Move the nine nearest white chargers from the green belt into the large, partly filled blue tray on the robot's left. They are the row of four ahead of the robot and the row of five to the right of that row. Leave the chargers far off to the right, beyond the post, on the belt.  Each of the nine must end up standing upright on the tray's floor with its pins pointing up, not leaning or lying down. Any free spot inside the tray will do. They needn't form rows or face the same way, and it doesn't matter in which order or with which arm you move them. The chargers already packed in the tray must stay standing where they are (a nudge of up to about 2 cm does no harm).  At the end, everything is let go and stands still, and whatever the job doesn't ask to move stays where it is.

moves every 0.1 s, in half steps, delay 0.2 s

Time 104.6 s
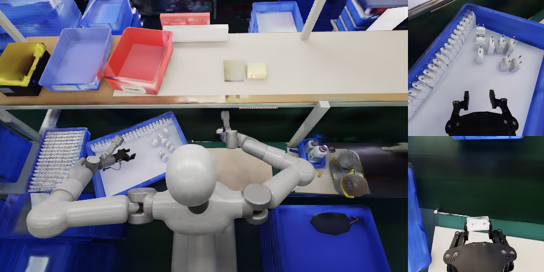C562 R514796408480581555598511519036e598739334 L389792377541571558582500442042e368694280

R362496451503456492490
R362496453504456495490
R360496451504458495490
R363498450503460497490
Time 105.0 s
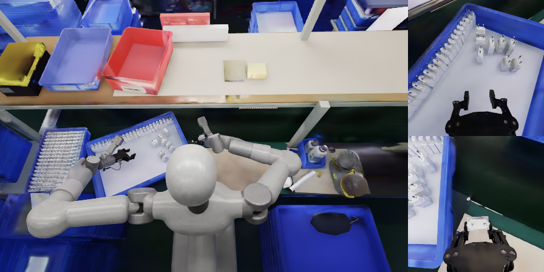C562 R484796397467582547585505552036e583742345 L389792377541571558582500442042e368694280

R363496450505460498490e405518534
R384514457503468497490e412526520
R396532459500476500490
R423564466500484500490
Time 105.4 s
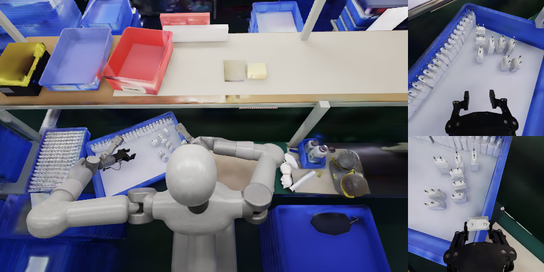C562 R462796389459582540571500570036e569745352 L389792377541571558582500442042e368694280

R444586474500488500490
R471594481498494499490
R485588488
R494566492e489532483
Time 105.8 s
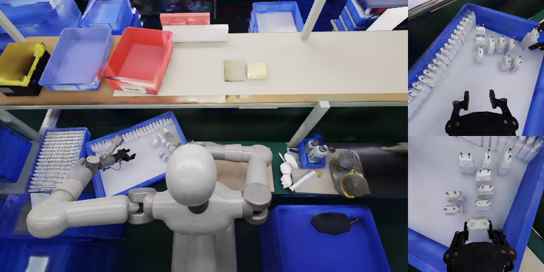C562 R448809384455581537563500578036e558750352 L389792377541571558582500442042e368694280

R498548493e493528485
R496530494
R497520497
R497510497
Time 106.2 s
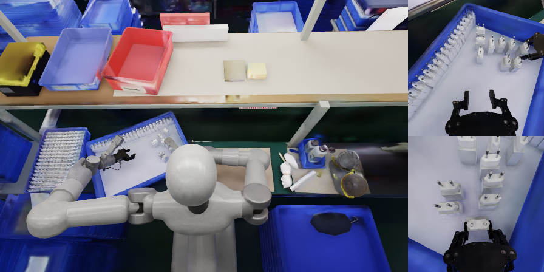C562 R447822383455582536563500578036e556756350 L389792377541571558582500442042e368694280

R497504497
R499504496
R499504496
R499504496
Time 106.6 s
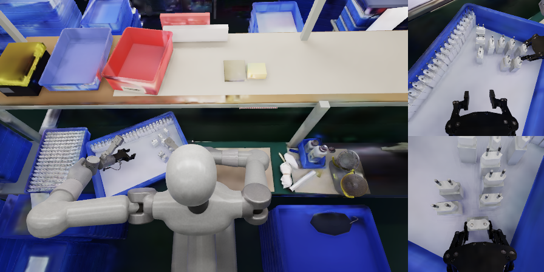C562 R446823383455582536563500578036e555756349 L389792377541571558582500442042e368694280

R499504496
R499504496
R499504496
R499504496498500499522
R499504496498500499522
R499504497498498499519
R497498501500500500505
R499496504
R499496502
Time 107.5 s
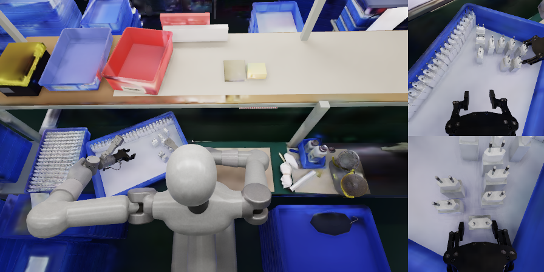C562 R446824382455582535563500578056e555756349 L389792377541571558582500442042e368694280

hold
R503476497
R509452493
R518418491
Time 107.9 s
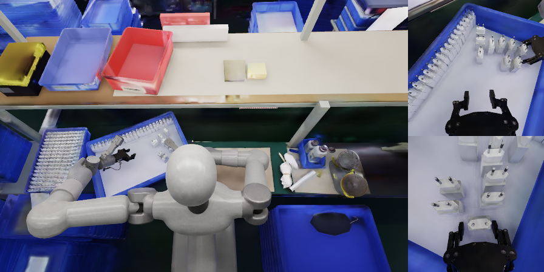C562 R446822382455582535563501578056e556756350 L389792377541571558582500442042e368694280

R523396489
R520396492
R517410493e516486503
R514438496e511490504
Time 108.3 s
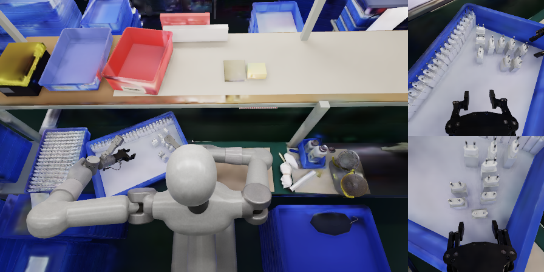C562 R450807379455583535563501578056e559753351 L389792377541571558582500442042e368694280

R510458497
R508480501
R503490503
hold
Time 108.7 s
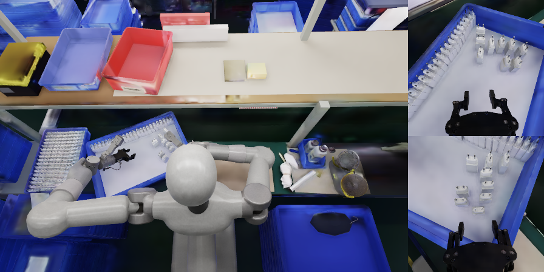C562 R452795378455582535563501578056e561750352 L389792377541571558582500442042e368694280

hold
hold
hold
hold
